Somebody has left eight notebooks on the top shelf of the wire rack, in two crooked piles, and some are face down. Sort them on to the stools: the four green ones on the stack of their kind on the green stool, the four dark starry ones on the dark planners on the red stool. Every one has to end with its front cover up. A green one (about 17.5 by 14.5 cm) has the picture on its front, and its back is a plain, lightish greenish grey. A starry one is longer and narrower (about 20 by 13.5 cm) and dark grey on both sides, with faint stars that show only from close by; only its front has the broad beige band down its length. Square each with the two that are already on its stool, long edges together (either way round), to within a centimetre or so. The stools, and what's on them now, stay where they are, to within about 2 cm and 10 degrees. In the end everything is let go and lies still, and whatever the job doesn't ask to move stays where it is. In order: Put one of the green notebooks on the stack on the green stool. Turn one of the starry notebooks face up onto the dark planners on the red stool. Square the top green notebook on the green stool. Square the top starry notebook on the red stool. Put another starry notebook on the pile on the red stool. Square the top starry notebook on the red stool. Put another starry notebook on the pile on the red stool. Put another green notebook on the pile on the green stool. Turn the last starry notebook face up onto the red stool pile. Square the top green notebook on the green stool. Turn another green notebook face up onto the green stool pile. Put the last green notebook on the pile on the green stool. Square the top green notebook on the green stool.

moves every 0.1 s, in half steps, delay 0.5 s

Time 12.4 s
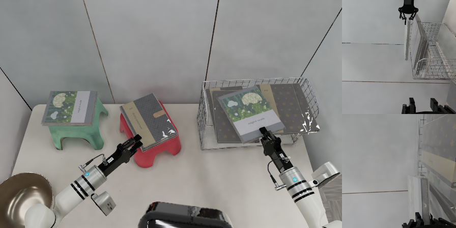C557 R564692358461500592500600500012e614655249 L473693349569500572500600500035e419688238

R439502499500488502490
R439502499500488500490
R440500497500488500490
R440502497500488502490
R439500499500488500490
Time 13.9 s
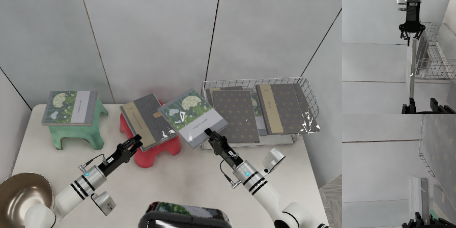C557 R521693357437500577500600500012e607666263 L473693349569500572500600500035e419688238

R476500500
R482500501
R480502500500496500490
R478500498
R482500499
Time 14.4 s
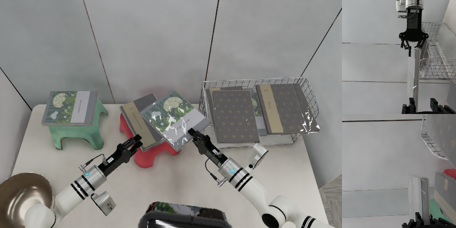C557 R510693357431500573500600500012e603668267 L473693349569500572500600500035e419688238

R482500499500496500490
R482500499
R484500499
R488502500
R492502499
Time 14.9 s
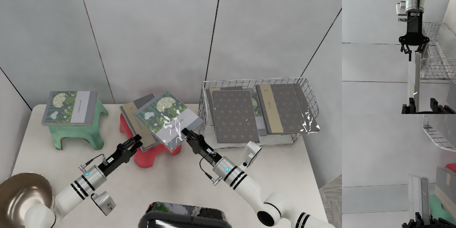C557 R507693357430500572500600500012e602669269 L473693349569500572500600500035e419688238

R494502499
hold
hold
hold
hold
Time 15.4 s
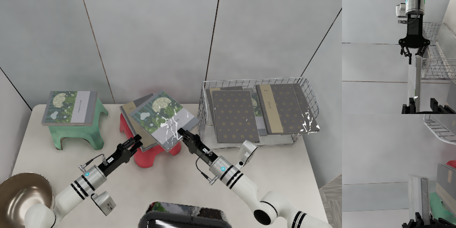C557 R504693357429500570500600500012e601670270 L473693349569500572500600500035e419688238

L509500516
L521498530
L516500521
L517500517e486498520
L519502520e483496523
L517500519
L510502512
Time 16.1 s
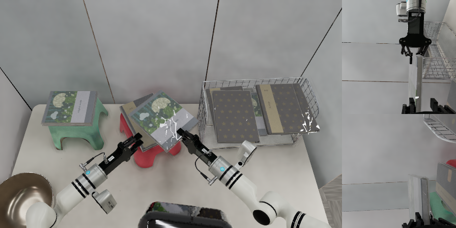C557 R504693357429500570500600500012e600670270 L475693353569500572500600500035e419688240

L511502508
L513504508
L513502508e489496516
L511502508e485494516
L506502509
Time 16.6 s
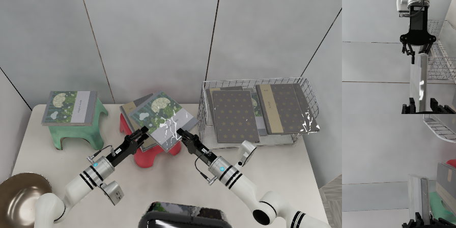C557 R503693357429500570500600500012e600670270 L478693357569499572500600500035e417688245

L508504510
L509502508
L506502503500502500465
L504504501500502500465
L502502500500500500479
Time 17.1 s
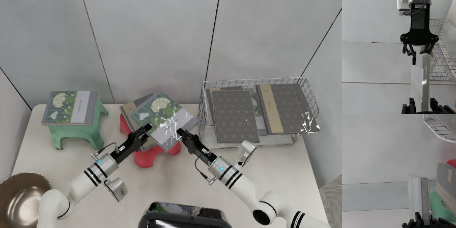C557 R503693357429500570500600500012e600670270 L481693359569500572500600500035e416688248

L502500500500500500489
L500500498500500500488
L500500498500500500488
R500500500500498500533
R500500500500498500533
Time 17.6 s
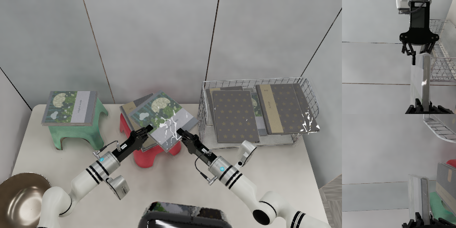C557 R504693357429500570500600500012e600670270 L482693360570500572500600500012e416688249

R502500500500500498526
R504504501498500500508
hold
hold
hold
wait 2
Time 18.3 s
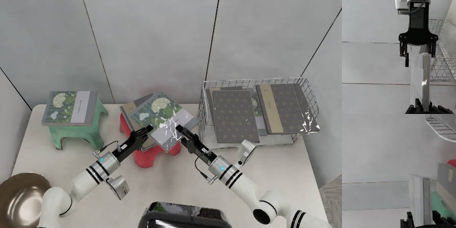C557 R503693357428500570499600500043e600670271 L482693360570500572500600500012e416688249

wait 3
L495500505e498498502
L479502514500494498490e497498504
L452504530503486496490e497498504
L427510542501478494490e497498504
L403514551501472494490e497498506
L384518556503468494490e497498506
L364526556501462496490e497498508
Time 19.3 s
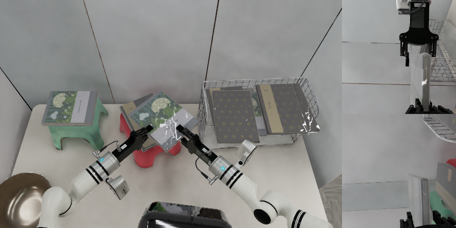C557 R504693357428500570500600499044e601670271 L481693361569499572501600501012e416688249

L353530548499458496490e495498505
L340538540498456498490e495498505
L336544529496456499490e497498508
L345544516496458501490e497498506
L361544505496462501490e497498506
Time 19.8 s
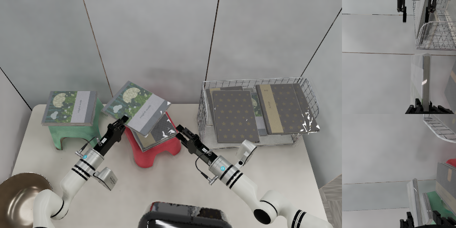C557 R504693357428500570500600499044e601670271 L454698373547495588504600504012e415687250

L380540498494468501490e497498506
L411528496496476501490e497498504
L450514497498486502490e498500502
L482502501e500500500
L496498501
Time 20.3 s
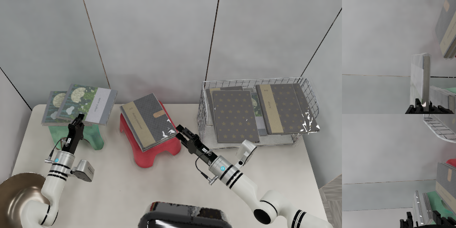C557 R504693357428500570500600499044e601670271 L410711379507499600501600501012e415687251

hold
hold
hold
hold
hold
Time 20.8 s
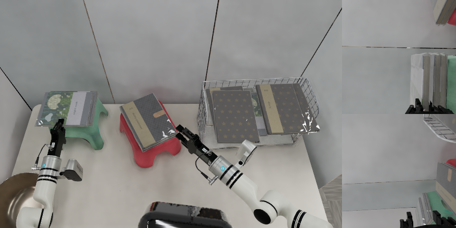C557 R504693357428500570500600499044e601670271 L401714378498501600500600499012e415687252

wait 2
R502498498502502500500e499502496
R507496493503504505500e500506490
R517494487502510511500e499510482
R531494485504516513500e499512473
R546490484505524515500e498514467
R562496483505530515500e497516463
R578504484501536514500e495516458
R595514483499544508500e496514457
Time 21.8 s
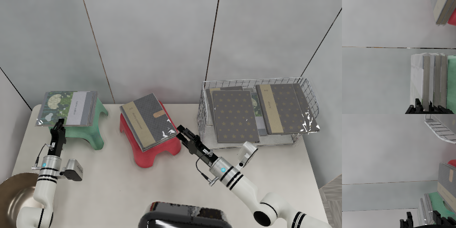C557 R506693355432496573496600502044e601671268 L401714379498500600500600500012e415687252

R606524477497546506500e494514456
R611532472494548501500e492512456
R610542467491548494500e491512460
R599540461489542494500e492510464
R585536461489534492500e494506468
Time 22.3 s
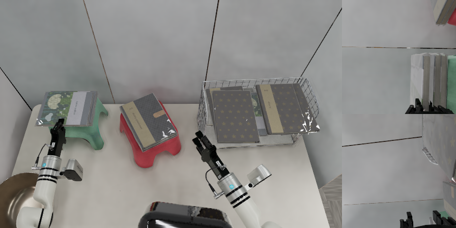C557 R523693351455488588490599508044e600674260 L401714379498500600500600500012e415687252

R565528467491526492500e494504477
R539518479494516497500e494504487
R514506492498508500500e495504493
hold
hold
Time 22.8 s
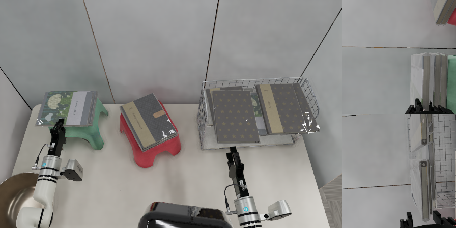C557 R550704341492496600499600503044e598676251 L401714379498500600500600500012e415687252

hold
hold
hold
hold
R498500520500500500490 L504508499
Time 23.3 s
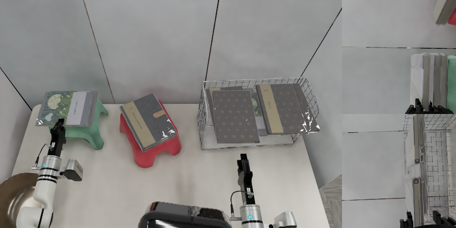C557 R553705339498498600500600502044e598677250 L401714379498500600500600500012e415687252

R499500540500500500490 L507518495
R493498548500498500494 L507520497
R493500548e490508498 L504518499
R493498550e487510494 L504508501
R490506543
R491502547
R491498549
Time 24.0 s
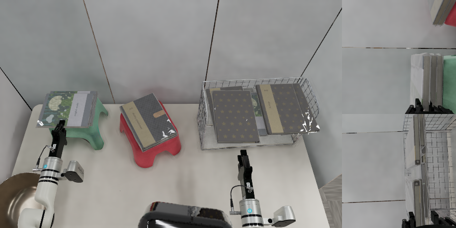C557 R554705345498498600500600502035e597677252 L401717378498501600500600499012e415687252

R493498527500498500465 L502500500500500500523
R495500507500498500465 L500500500500500500523
R498502502500500500479 L500500500500500500519
R498500502500500500487
R498500502500498500487
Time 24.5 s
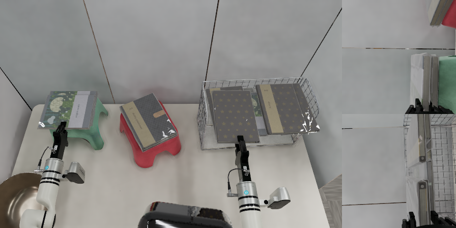C557 R553705358498498600500600502035e595679255 L402718378498500600500600500012e416687254

R498500502500498500487
hold
R499470496 L500502480
R499442492498500500490 L499502461
R503446494 L498508465
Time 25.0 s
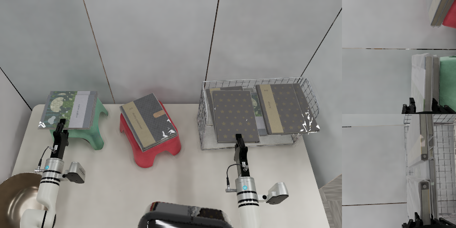C557 R553705359498498600500600502015e595679256 L402717378498500600500600500034e416688253

R505446495499502518490 L499486471
R506432491498500532490 L505460470
R504418491501500537490 L498476491e480490474
R506426491501502537490e513488482 L493502515e482494511
R503452494502500523490 L496500520
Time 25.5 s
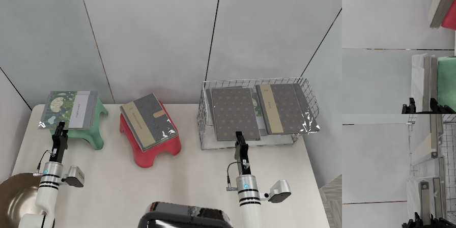C557 R552697358497501600497600499015e598676255 L402716373498500600500600500034e415687248

R503482496500500553490 L502496523
R504496499499500593490 L499502528
R502492500499502606490 L500500535
R502494500499502604490 L502498535
R500494498499500606490 L504496513
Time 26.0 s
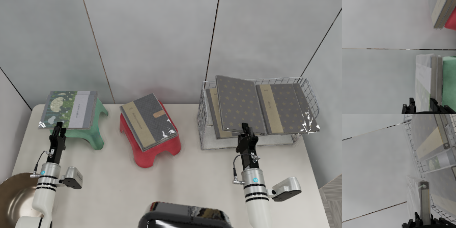C557 R552682356497500600464593499015e600674251 L402712373498500600500600500034e414687246

R502494498499500604490 L503496492
R502494500499502593490 L501482474
R502492500500502577490 L500470467
R502492500501500561490 L496470469
R502492498502500531490 L493490480
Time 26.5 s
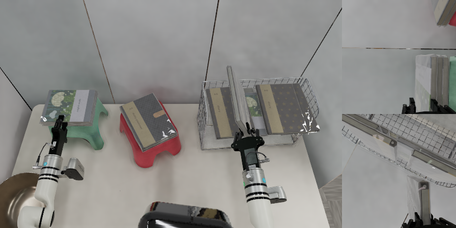C557 R552683356497501600405530497015e599676247 L402712379498500600500600500034e413686250

R502494498501500527490 L497492483
R502494500500502535490 L499486484
R502494500500502531490 L499486484
R500492500501500527490 L499492486
R502492500502500521490 L498494489
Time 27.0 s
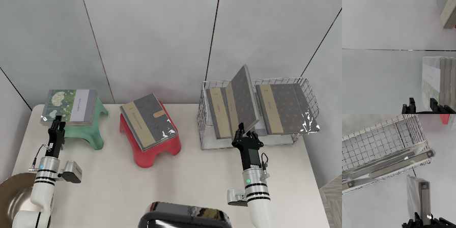C557 R552682356497500600406466498015e596677242 L402706374498500600500600500034e412686243

R504492501503502519490 L498492489
R504494501501502516490 L500492490
R504494501501500516490 L500494490
R502492500501500516490 L499496492
R502492498500502555490 L499498494
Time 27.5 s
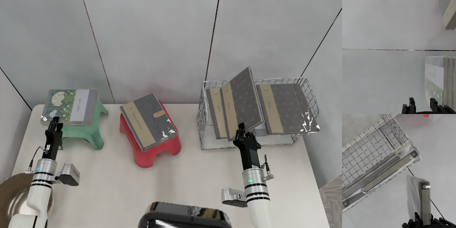C557 R552682356497501600420440498015e595678240 L402702370498500600500600500034e412685238

R502492498501502596490
R500492500499500604490
R504494501499500604490
R502494498500502557490
R502496500501502508490
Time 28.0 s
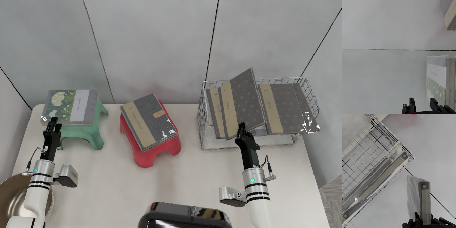C557 R552683356498501600439421500015e594678239 L402700369498500600500600500034e411684236

R502494500
R502492500
R502492500
R502492500
R502494500
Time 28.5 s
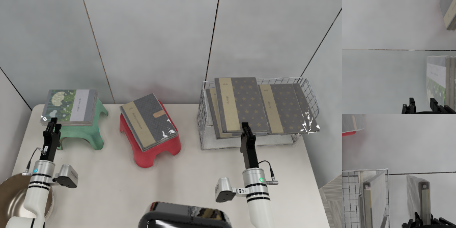C557 R552683356498501600500400501015e590680235 L402700369498500600500600500034e411684236

R500496500
hold
hold
hold
hold
R491504504500498500490e501502506
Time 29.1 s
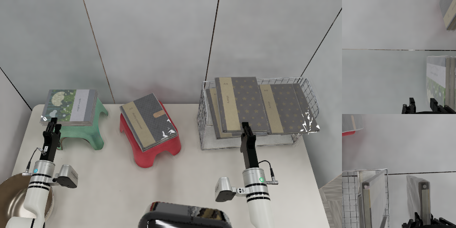C557 R552682356498501600500400501015e590680236 L402701369498500600500600500034e411684236

R465516514500492502490e498508524
R428532527499484504490e491516549
R392542537499478506490e483522570
R364546540499472504490e474524587
R347546537500468502490e466520595
R338542527500468500490e460514596
R336536519502468498490e452508593
R350528511503470496490e450502582
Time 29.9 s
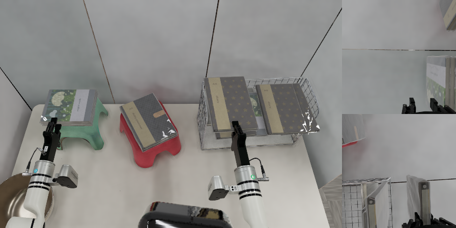C557 R539688361489501599503400501015e587683244 L402701369498500600500600500034e411684236

R373520503503474492490e455498567
R403514498503480494490e464496550
R443508500503488496490e478496531
R478504500e492498513
R496502501
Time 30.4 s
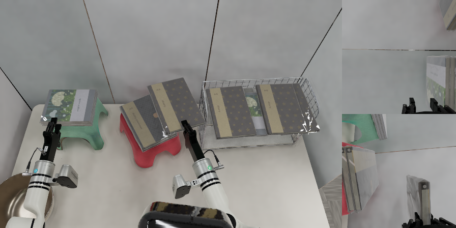C557 R497700367460501592502400502015e578686266 L402701369498500600500600500034e411684236

hold
hold
hold
R502524500
R502548500
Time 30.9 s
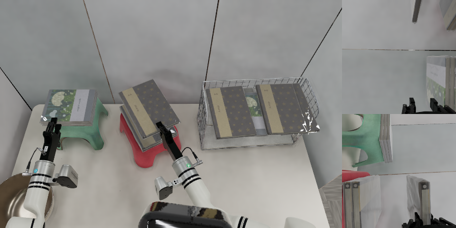C557 R487701367453501588500400501015e572686274 L402701369498500600500600500034e411684236

R500556500
R500550500
R500550500e476496520
R500550500e470498519
R502546502
R500550500
R496542499
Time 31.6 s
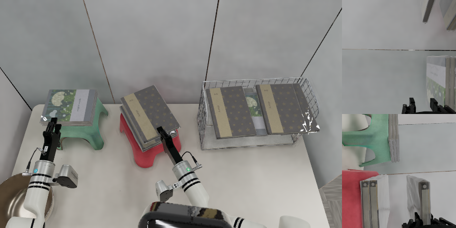C557 R488712367453501588500400502015e569686275 L402701369498500600500600500034e411684236

R494534499
R494516497
R496504499
R500502500500500500522
R502502500500500500522
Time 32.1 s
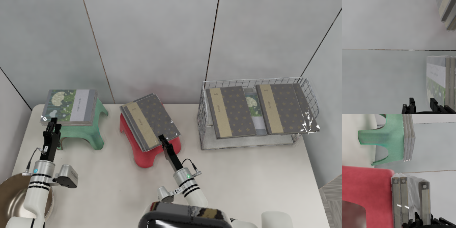C557 R488725367454502589500400502015e561686278 L402701369498500600500600500034e411684236

R502502500500500500517
R502506500
R502504500
hold
hold
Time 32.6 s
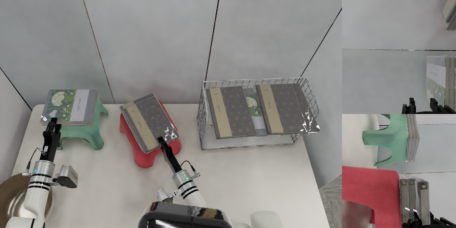C557 R487727367453500588500400500032e556686278 L402701369498500600500600500034e411684236

R512500480
R521500461
R529484463
R529464473e572504462
R517476497e539504477
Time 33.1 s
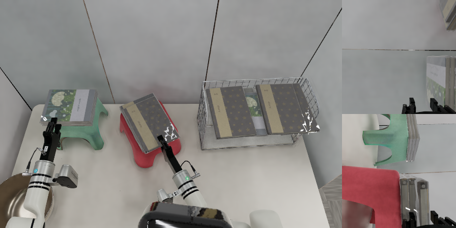C557 R488727367453501588500400501035e558686277 L402701369498500600500600500034e411684236

R504502513
R490506521
R484502519
R484502519
R484500521
